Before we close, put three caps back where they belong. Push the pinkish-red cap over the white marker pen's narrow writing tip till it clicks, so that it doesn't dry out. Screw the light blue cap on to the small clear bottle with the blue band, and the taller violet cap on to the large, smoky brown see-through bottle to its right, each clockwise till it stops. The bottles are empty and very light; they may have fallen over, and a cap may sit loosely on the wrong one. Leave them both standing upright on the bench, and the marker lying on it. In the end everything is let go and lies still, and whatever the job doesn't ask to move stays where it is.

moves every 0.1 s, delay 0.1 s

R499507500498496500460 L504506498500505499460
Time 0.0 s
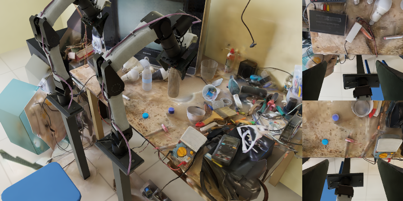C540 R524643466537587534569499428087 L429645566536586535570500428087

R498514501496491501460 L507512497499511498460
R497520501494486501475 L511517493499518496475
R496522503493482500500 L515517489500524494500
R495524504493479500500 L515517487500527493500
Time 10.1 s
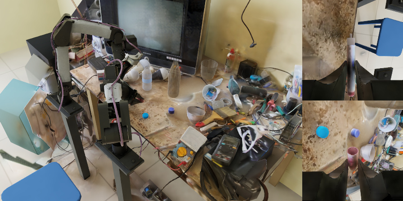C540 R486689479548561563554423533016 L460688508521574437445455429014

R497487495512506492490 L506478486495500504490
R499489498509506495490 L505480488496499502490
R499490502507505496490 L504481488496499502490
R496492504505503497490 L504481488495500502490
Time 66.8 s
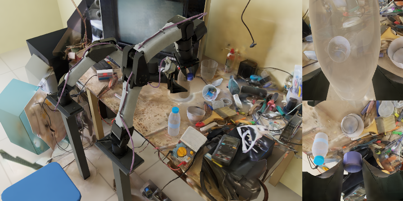C540 R542658482516595525594478526031 L548691510597495477479524405065

R495475501504474491490 L514499479507502496490
R495480501504480493490 L511499484505501497490
R496487501504486494490 L510501487504501497490
R496492501504492496490 L509500489504501497490
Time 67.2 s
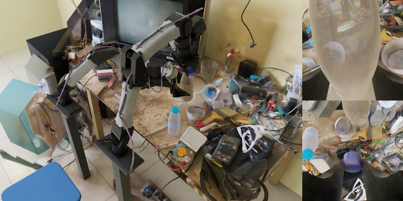C540 R542654483515594530584472547031 L551692503596495474477530408065

R496495500504495497490 L509500489504501497490
R495499499503496499490 L508498488504501497490
R495501499502497499490 L508497488503501497490
R495500500502497499490 L508497490503501497490
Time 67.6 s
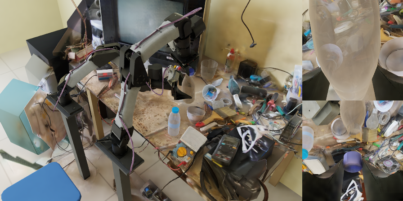C540 R542654484516594532580469551031 L552694500596495472476534409065

R494499499502497499490 L508498491503501498490
R494499500503497499490 L508499491503501498490
R494498499503498499490 L506498492
R493496499503499499490 L504498494
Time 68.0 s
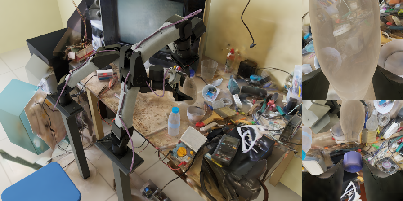C540 R543656484515594532579469553031 L554694498596494471475537410065

R493495498 L503498496
R493494498 L504497497
R493494498 L504497497
R493494498 L503497498
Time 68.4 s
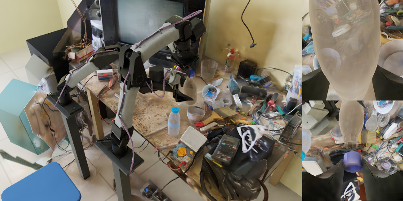C540 R543656484516593532578468554031 L554694497595494471475537411065

R494495499 L502499498
R496497500 L501500498
R498500500
R500502500
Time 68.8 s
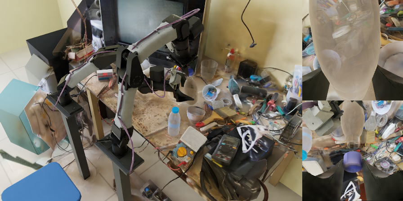C540 R541654484517592534578466553031 L555694497595493471475538411065

hold
hold
hold
R502507502498495498490
R503512504497491496490
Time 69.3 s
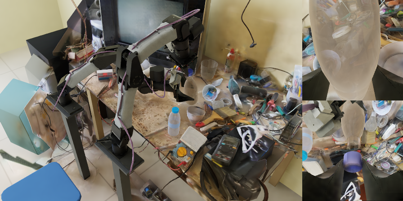C540 R541655484516592535578466553031 L555694497595493471475538411065

R502511503497492496490
R501508501496488494490
R500505501496484492490
R500502501496486493490
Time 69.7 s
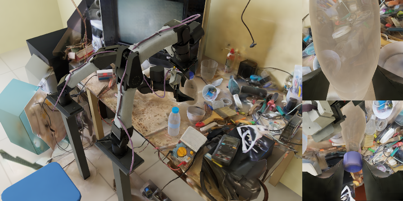C540 R542659485516593534572465561031 L555694497595493471475538411065

R500503502496485493490
R501505503496484493490
R500506502495484493490 L500498500
R500507503495482492490 L500496500
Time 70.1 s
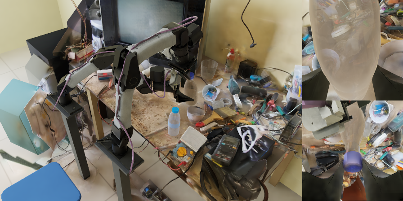C540 R543660486517592535559462571031 L555695497595494471475538411065

R500509503494481492490 L500495500
R500509502494483494490 L500495500
R501507501495489496490 L500495500
R501503500497494497490 L500495500
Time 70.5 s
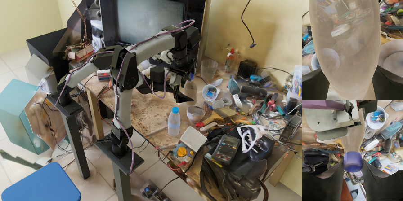C540 R543663487517592535544461581031 L555695497595494471475538411065

R501501499497497498490 L500496501
R501500499498499498490 L500496501
L500497501
L500497501
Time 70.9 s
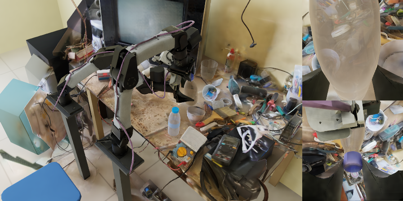C540 R543663487516592535540461583031 L555695497595494471475538411065

L500497500
L500497500
L500497500
L500497500
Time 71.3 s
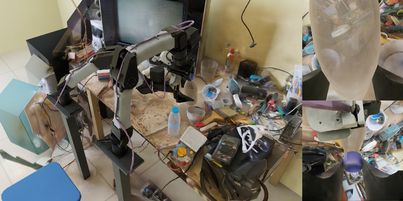C540 R543663487517592534540462583031 L555695497595494471475538411065

L500497500
L500497500
L500497500
L500498500
R501504502500500500504 L500498500
R503509504 L500498500
R503510504 L500498500
R502509504 L500498500
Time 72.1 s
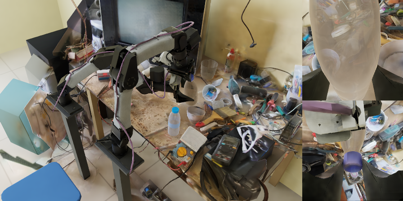C540 R543664487518592534539461584031 L555695497596494471476538411065

R501508504504522510500 L500498499
R500508504508543519500 L500498499
R500507505512562526500 L500497499
R501506506514571530500 L500498499
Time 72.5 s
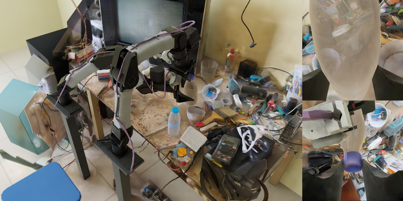C540 R543664488519592534558461571031 L555695497596494472476538411065

R502506506515575531500 L500498498
R503506506516577532500 L500498499
R503506506517578532500 L500498499
R503506506518579533500
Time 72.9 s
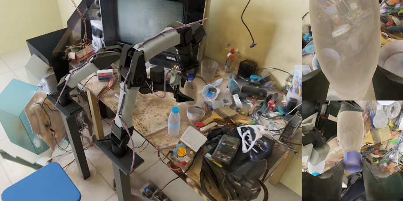C540 R544664488519593533597477509031 L555695497596494472476537410065

R503504505519579533500
R504503504519579533500
R504503503519579533500
R505503503519579532500
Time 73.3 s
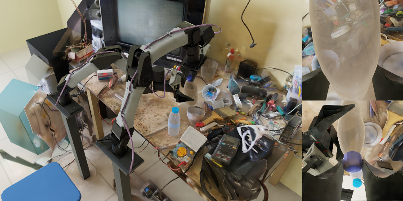C540 R544665488518593533578507437031 L555694496595493470475537411065

R505503503518578532500 L500500502
R504504502518579533500 L500501502
R503504501518579533500
R502502501518580532500 L500498502
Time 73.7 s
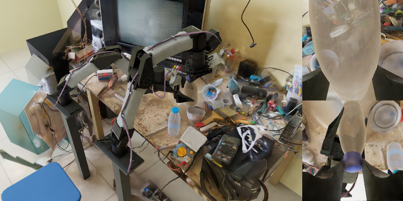C540 R545665487517592534511533406031 L555695496595494469473537411065

R502502500518582533500 L500498502
R504502500518584534500 L500498503
R503500501514562526500 L500499503
R503498503509543518500 L500499504
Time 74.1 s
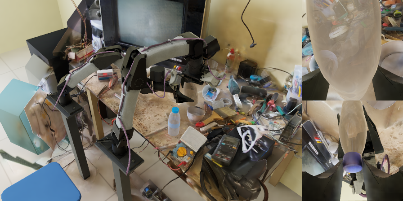C540 R543666487518592535440538429032 L555695495595494469473537411065

R505499502506526511500 L500500503
R505500501504516507500
R505500500502511505500
R505500499502509504500
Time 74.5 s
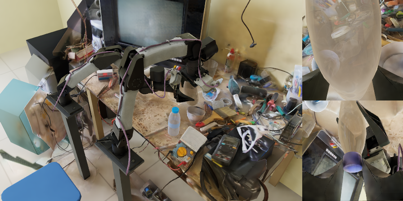C540 R543665488517592535423535447031 L555694496595493471475537410065

R505500499502508503500
R504500499502507503500
R504500499501506503500
R504500499501505502500
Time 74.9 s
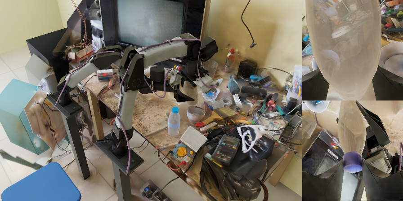C540 R543665488517592535421534449031 L555694496595493471475537410065

R504500499501505502500
R504500499501503501500
R503500499
R503500499
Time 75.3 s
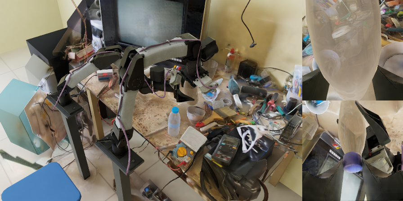C540 R543665488516592536419533452031 L555694497595493471476537410065

R502501500 L499502499
R502501500 L499502499
R502501500 L499502499
R502501500 L499502499
L500502499
R502501500 L500502499
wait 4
R501498499499500500490
R500496498
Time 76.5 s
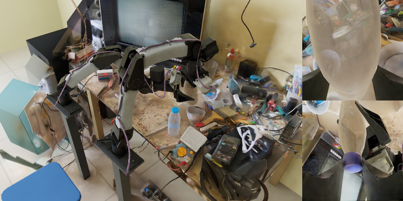C540 R543665488516592536418533453031 L555694497596493471476538411065

R500495498
R500495498
R500495498
R500495498
R500495498
R500495498
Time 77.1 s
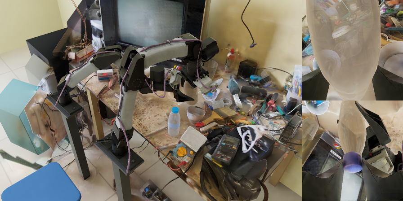C540 R543665488516592536418532453031 L555694497595493471475538411065

R500495499
R500496499 L500502501
R500497499 L500503501
L500504501
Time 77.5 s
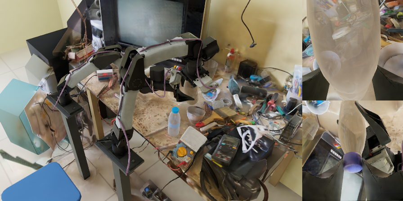C540 R543664488516592536418532453031 L555693496595493470475538411065

L500504500
L500505500
L500504500
R500500500 L500502500
R500500500500500500490 L500500500500500500490
R500500500500500500530
R500500500500500500530
R496487496500499501520
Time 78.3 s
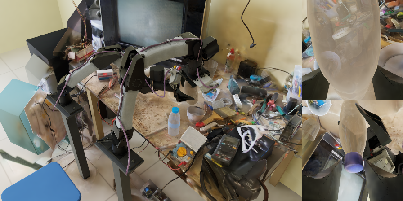C540 R544664487517592535417533455049 L555693496595493470475539411065

R489475494501497502500
R491479497502497501500 L490503511492501504490
R495492501502496501500 L482505521486502507490
R492503504501495503500 L483501520486502507490
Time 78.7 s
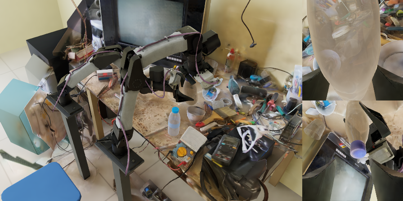C540 R544657484520592534416534458060 L553696497595495470474537411065

R492503505501495503500 L491485523483501506490
R492504505501495502500 L497474520481501507490
R492504505501495502500 L500476514478502509490
R493504505501495502500 L502478512477501509490
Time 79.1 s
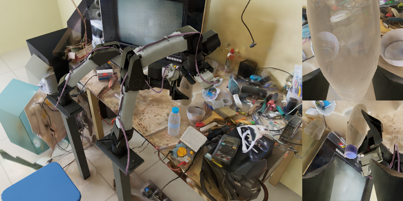C540 R544656484520592534416534457060 L550699505596503472472520406065

R493504504501496503500 L505484507482501505490
R494504504501497503500 L505485502488502500490
R496504503 L506486500493502497490
R498504502 L505492500495502497490
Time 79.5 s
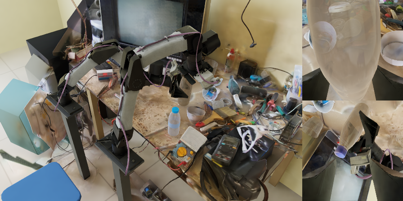C540 R543656484518592535417534455060 L549700507596507473472503404065

R499505501 L505496501496501497490
R499504500 L505501502497501498490
R500503500 L504507502497501500490
L504512502497501501490
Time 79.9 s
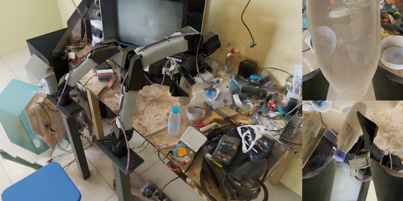C540 R543657484517592536417532455060 L550697507596504472472503404065

L504513502497501501490
L504512502497501501490
L504509502
L504507502
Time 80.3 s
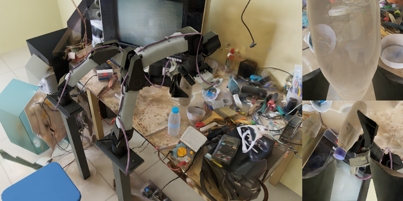C540 R543657484516592535417532455060 L550699507596504472472502404065

L504506502
L504507502
L502506502
L501503502
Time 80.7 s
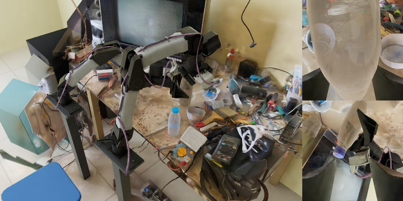C540 R543657484516592535417532455060 L550701507596504472472501404065

L501499502
L501498501
hold
hold
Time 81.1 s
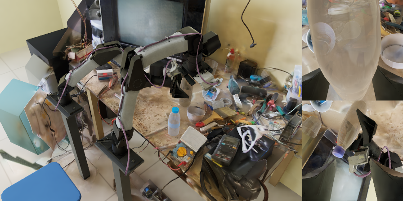C540 R543657484516592535417532455060 L551701507596503471471500404065

hold
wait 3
L500500500501500500524
L500500500501500500524
L486500504500500500521
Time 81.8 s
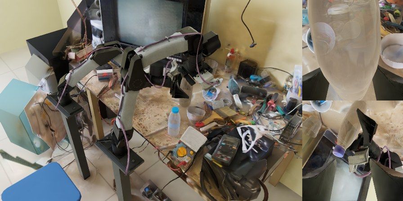C540 R543657484516592535417532455060 L551701507596504471471500404076

L471499508
L458503511
L454492512
L458475510501500499500
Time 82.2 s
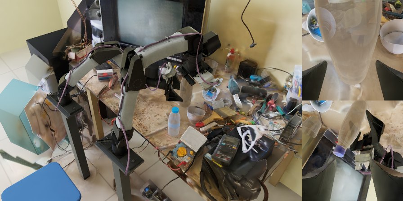C540 R543657484516592535417532455060 L542707510596506472472498404087

L464469506
L469471503502500498500
L477479501
L479485499504499501500
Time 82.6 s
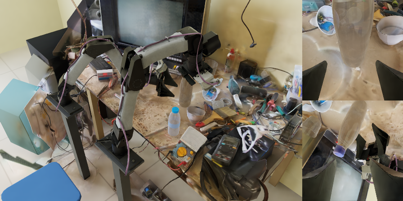C540 R543657484516592535417532455060 L532701514596506473473498404087

L481487498506497503500
L481486498506496503500
L484484498507495501500
L487487499505495501500
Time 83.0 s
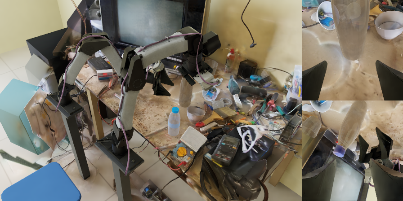C540 R543657484516592535417532455060 L528700514596510475474500403087

L488491498505495502500
L487492495505496503500
L485490494506496503500
L486488494506496502500
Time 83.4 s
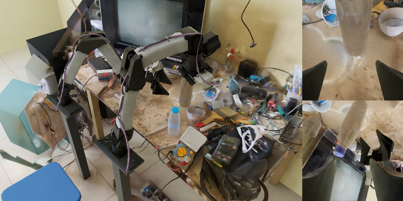C540 R543657484516592535417532455060 L525700515597514479478502402087

L489488495505496500500
L491491495504497500500
L491495496503498501500
L492494495
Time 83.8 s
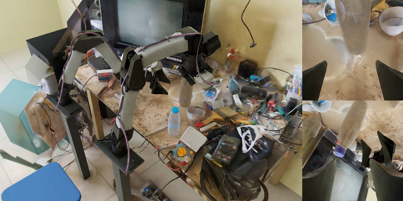C540 R543657484516592535417532455060 L524698515597516482481505402087

L492493495
L492492494
L495492496
L497496497
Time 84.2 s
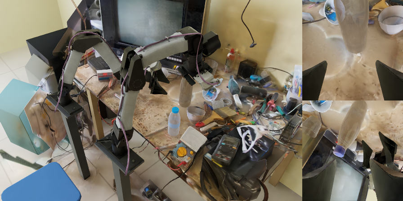C540 R543657484516592535417532455060 L523697514597516483482506402087

L498501499
L498503500
hold
hold
